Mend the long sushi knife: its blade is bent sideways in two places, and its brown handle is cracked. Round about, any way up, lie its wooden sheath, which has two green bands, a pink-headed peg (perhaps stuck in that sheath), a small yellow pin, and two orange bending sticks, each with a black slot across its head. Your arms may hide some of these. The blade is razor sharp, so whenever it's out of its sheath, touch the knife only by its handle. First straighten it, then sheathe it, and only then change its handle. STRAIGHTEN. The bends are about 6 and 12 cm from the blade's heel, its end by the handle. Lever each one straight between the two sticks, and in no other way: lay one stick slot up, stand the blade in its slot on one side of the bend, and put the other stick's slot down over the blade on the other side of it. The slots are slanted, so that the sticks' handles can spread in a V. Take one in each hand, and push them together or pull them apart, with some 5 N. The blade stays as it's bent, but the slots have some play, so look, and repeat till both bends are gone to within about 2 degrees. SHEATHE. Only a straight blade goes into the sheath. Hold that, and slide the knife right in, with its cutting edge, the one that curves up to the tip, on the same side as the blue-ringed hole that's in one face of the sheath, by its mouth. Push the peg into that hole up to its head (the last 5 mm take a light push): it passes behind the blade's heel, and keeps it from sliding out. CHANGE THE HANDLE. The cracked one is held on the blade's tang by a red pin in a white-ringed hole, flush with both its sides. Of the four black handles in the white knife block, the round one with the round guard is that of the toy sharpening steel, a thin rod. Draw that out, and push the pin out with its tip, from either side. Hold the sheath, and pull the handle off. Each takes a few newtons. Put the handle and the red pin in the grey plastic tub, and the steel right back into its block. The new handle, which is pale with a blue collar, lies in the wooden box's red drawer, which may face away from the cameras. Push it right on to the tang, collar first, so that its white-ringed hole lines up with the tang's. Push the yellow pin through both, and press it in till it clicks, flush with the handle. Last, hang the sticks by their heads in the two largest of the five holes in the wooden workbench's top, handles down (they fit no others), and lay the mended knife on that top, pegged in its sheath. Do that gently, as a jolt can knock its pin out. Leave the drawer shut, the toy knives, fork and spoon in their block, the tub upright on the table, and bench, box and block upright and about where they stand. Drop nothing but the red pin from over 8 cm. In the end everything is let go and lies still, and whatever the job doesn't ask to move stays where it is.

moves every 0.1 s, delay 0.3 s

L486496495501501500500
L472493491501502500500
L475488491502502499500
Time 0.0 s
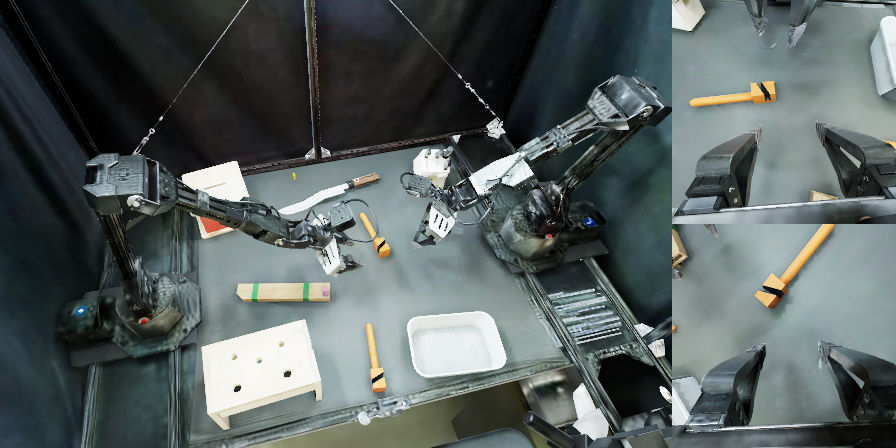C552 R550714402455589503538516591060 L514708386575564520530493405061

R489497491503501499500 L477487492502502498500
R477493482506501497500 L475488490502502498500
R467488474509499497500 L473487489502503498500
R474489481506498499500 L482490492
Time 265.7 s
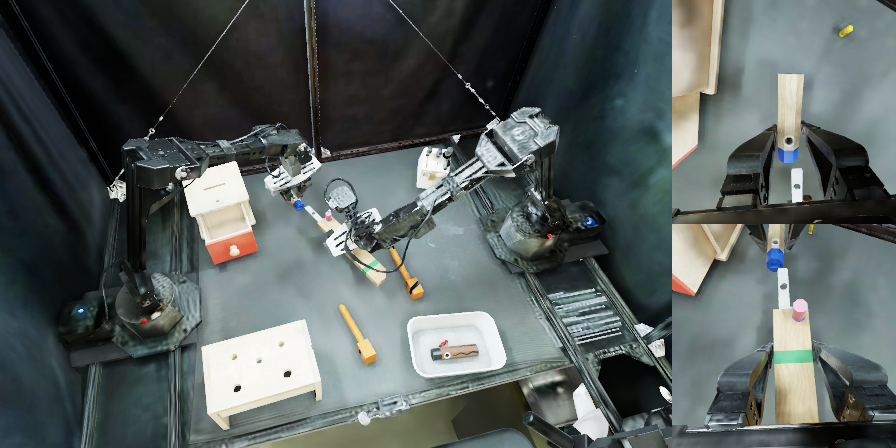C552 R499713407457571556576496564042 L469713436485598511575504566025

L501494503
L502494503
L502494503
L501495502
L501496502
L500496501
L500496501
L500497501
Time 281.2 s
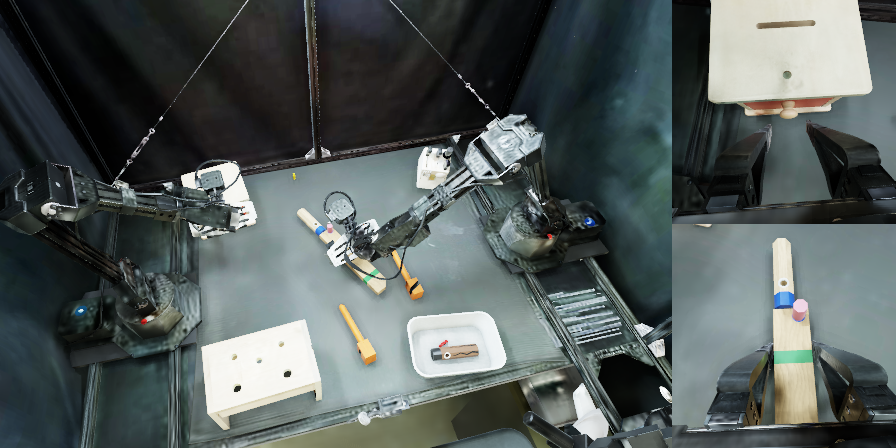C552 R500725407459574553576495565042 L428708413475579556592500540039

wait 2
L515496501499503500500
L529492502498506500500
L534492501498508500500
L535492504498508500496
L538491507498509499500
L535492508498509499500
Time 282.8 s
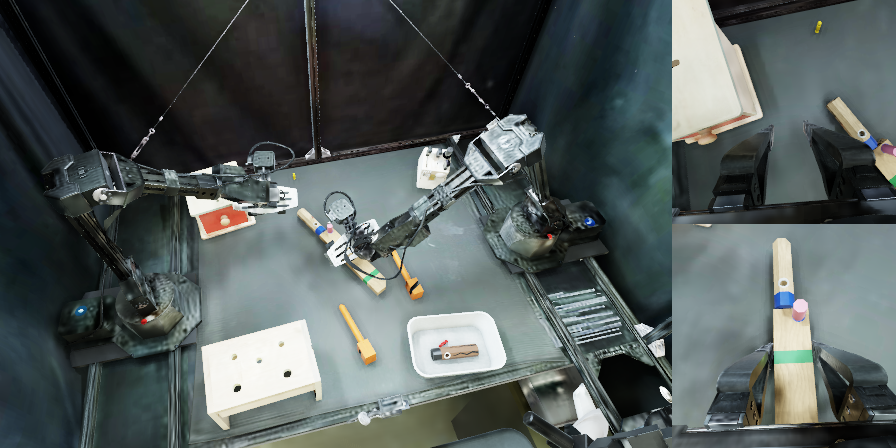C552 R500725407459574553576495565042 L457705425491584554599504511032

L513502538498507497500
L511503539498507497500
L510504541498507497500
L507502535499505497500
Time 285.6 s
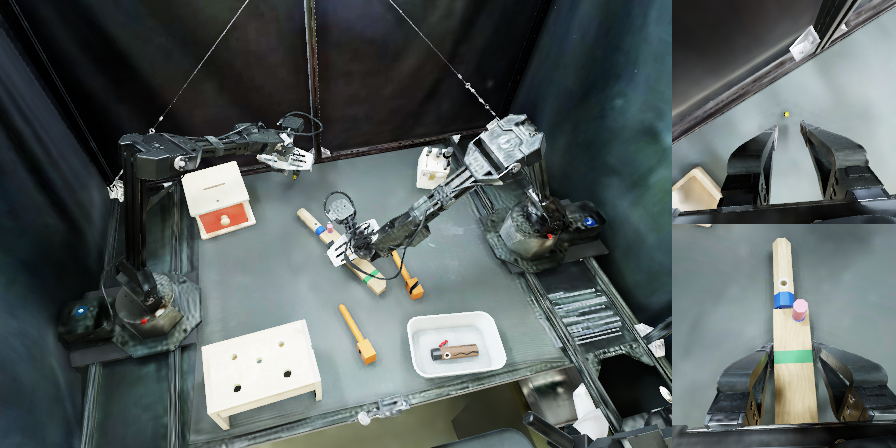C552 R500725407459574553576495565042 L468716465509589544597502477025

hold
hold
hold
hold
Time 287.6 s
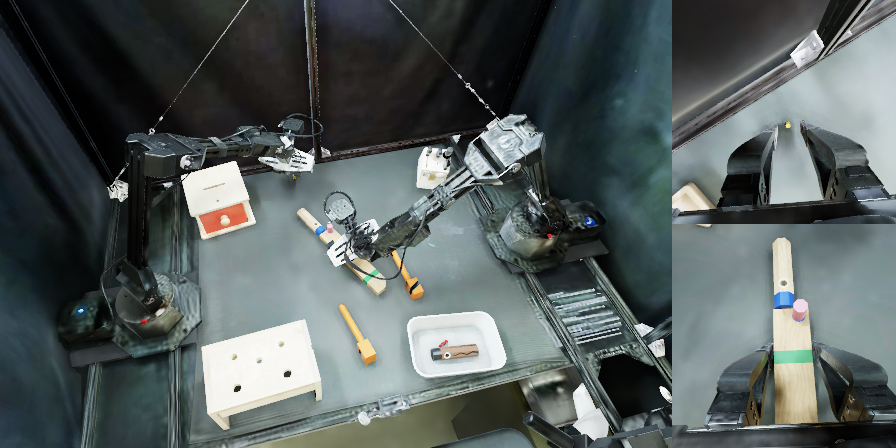C552 R500725407459574553576495565042 L469719468511588546597500476025

L500505500
L500503499
hold
hold
hold
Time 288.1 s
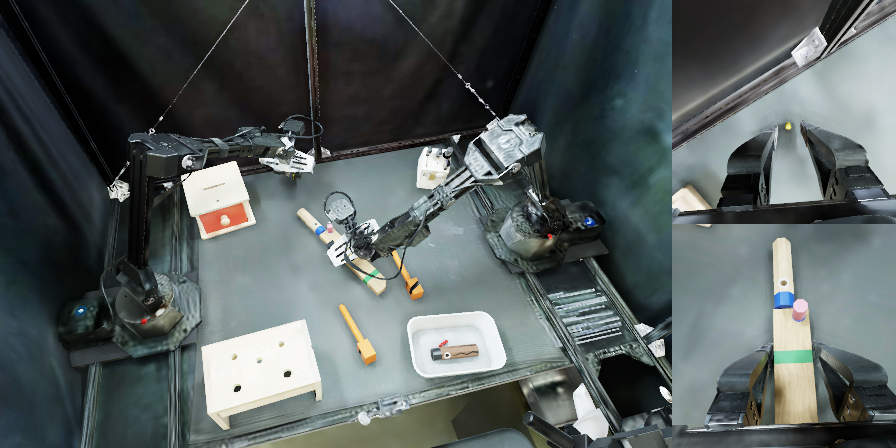C552 R500725407459574553576495565042 L469721468510589545597501477025

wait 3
L500501500500500500488
L500501500500500500488
L500501500500500500493
hold
hold
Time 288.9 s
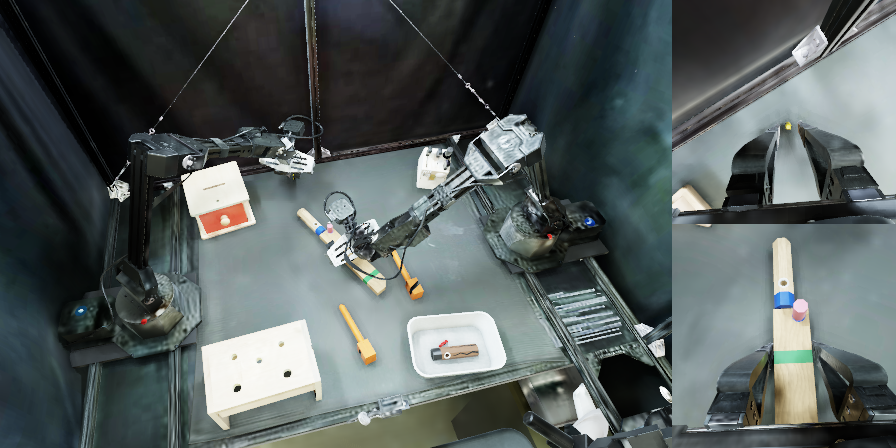C552 R500725407459574553576495565042 L469721468510589545597501477017

hold
L500500500500500500493
L500500500499500500493
hold
hold
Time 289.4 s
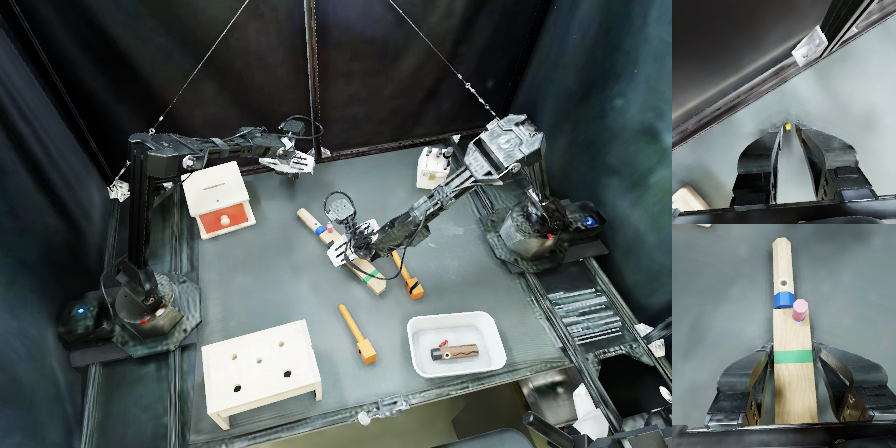C552 R500725407459574553576495565042 L469721468510589545597501477011

hold
hold
hold
hold
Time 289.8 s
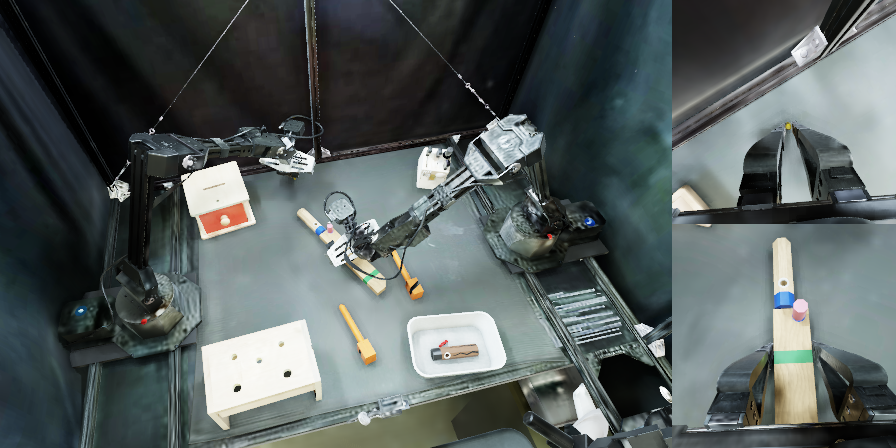C552 R500725407459574553576495565042 L469721468510589545597500477007

hold
hold
L499500500501500500494
L500500500501500500494
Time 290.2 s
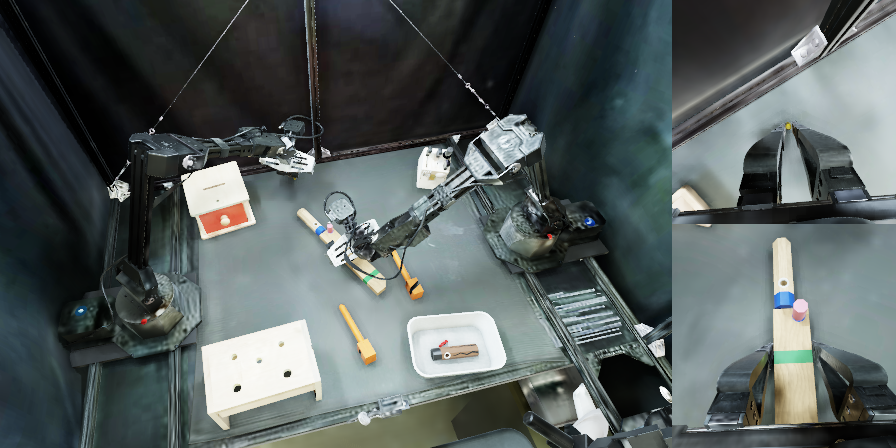C552 R500725407459574553576495565042 L469721468510589544597500477007

L500501499500500500495
hold
hold
L500501498
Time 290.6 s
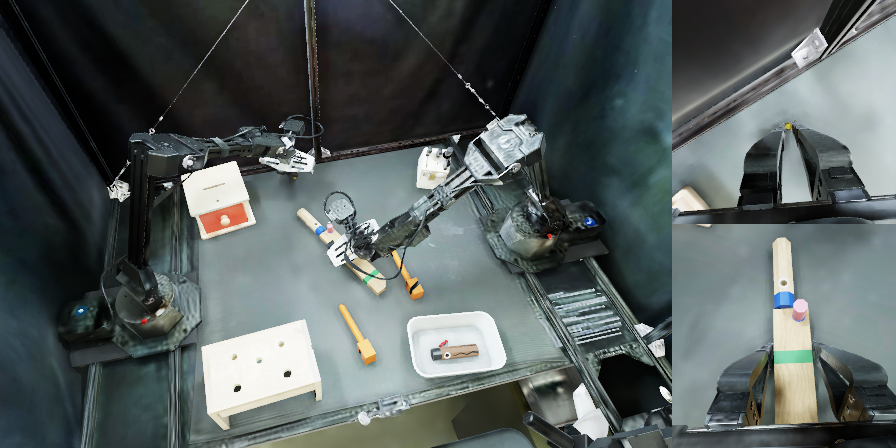C552 R500725407459574553576495565042 L469721469510589545597501477006

hold
L500490499
L499479499
L504468494501504499495
L509459492503508498495
L514465480503514498495
L517477469501519499495
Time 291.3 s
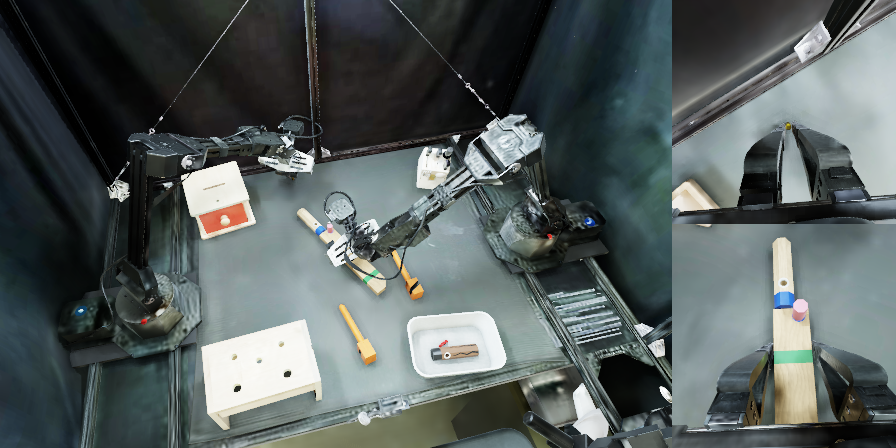C552 R500725407459574553576495565042 L468721468509590543597501477006

L521485461501522499495
L522486461501522498495
L520488461501522498495
L519489462501521498495
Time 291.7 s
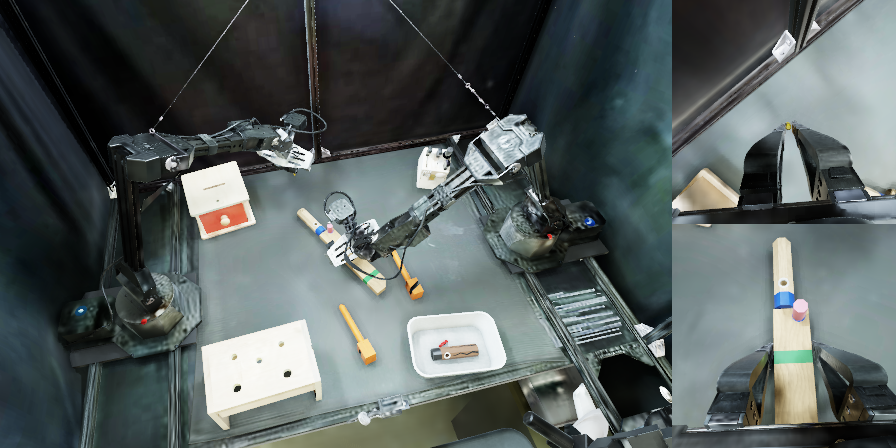C552 R500725407459574553576495565042 L472710461517589542592501461006

L518493461501521498495
L517494461501521498495
L516496460500521498495
L515497460500522498495
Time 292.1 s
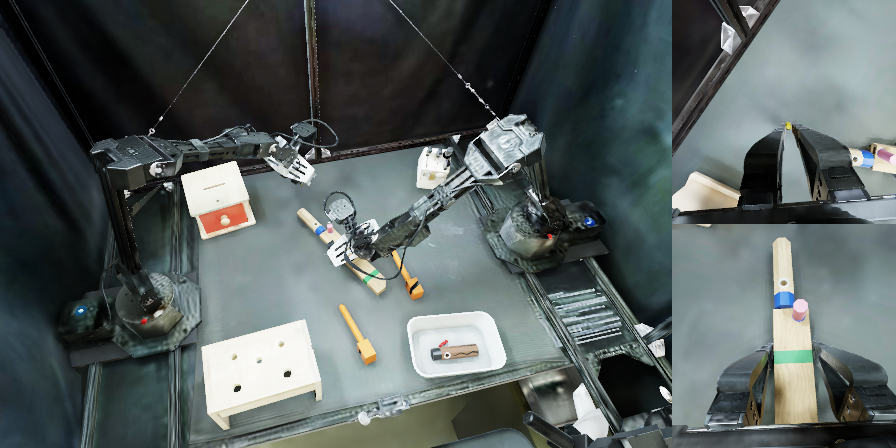C552 R500725407459574553576495565042 L478708447528589536578501438006

L514499460500521498495
L513499462500519498495
L510499472500513498495
L509500476500511498495
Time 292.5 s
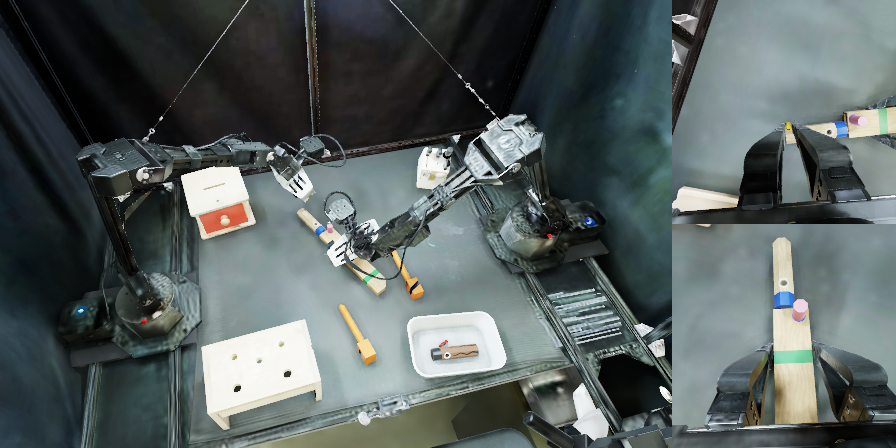C552 R500725407459574553576495565042 L482707434537589527559500419006

L507502480500510499495
L507502480500510499495
L506501482500508499495
L505501486500507499495
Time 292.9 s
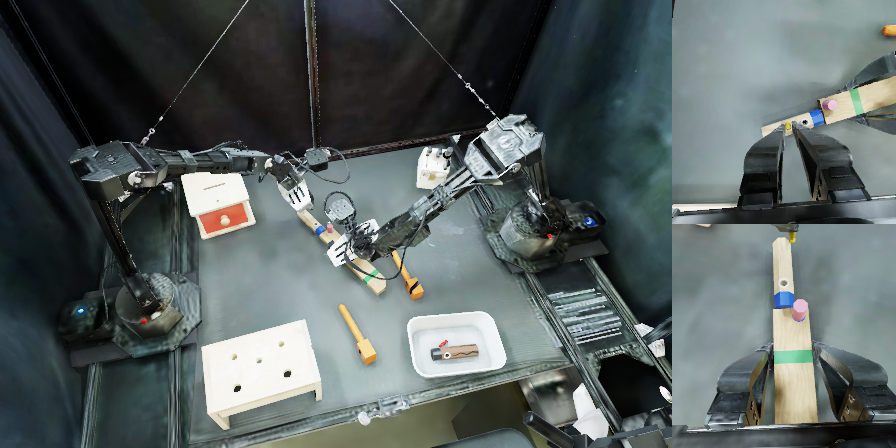C552 R500725407459574553576495565042 L485708425543588521544500410006

L504503490500504499495
L503505493
L503507495
L503509495
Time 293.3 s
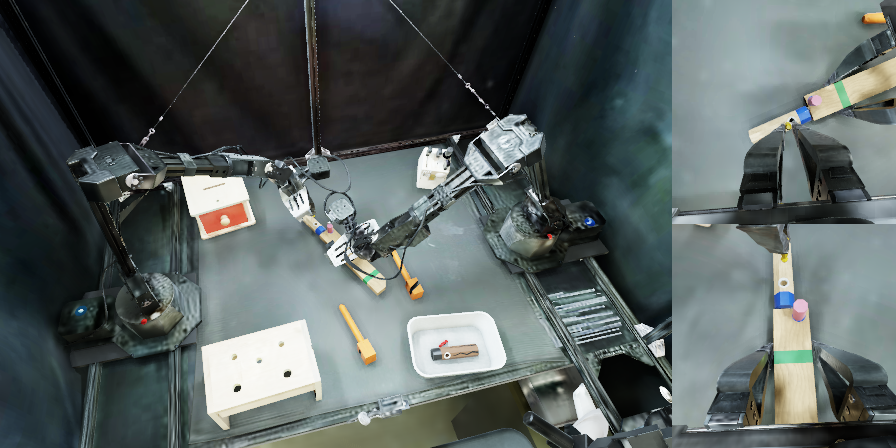C552 R500725407459574553576495565042 L487709420545588517536499407006

L503509495500502500495
L502508494
L501506495
L502505495
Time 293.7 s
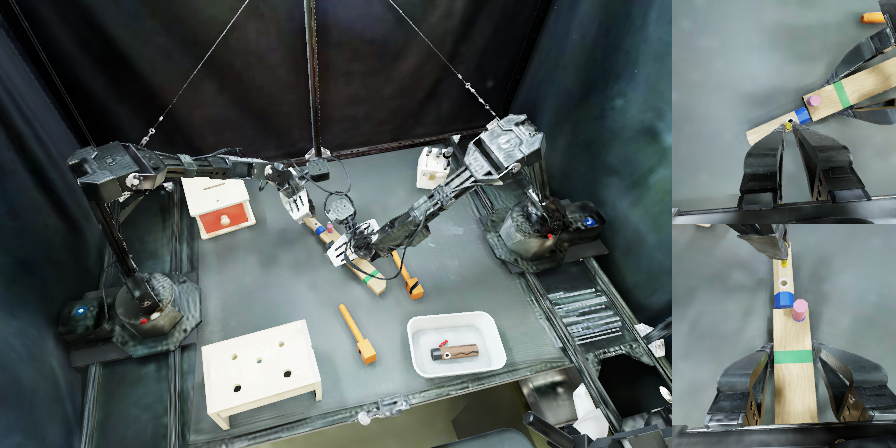C552 R500725407459574553576495565042 L487710419546587517536500407006

L502505496
L502505496
L502503496
L500502498
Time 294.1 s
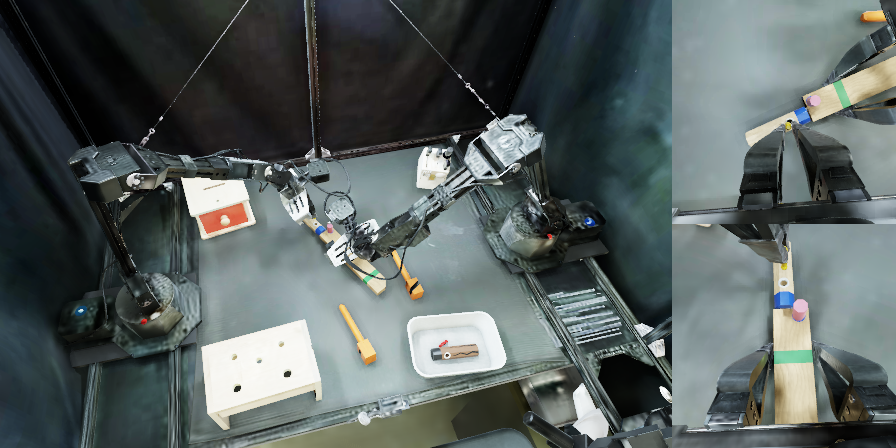C552 R500725407459574553576495565042 L487710419546587517535500406006

hold
hold
hold
hold
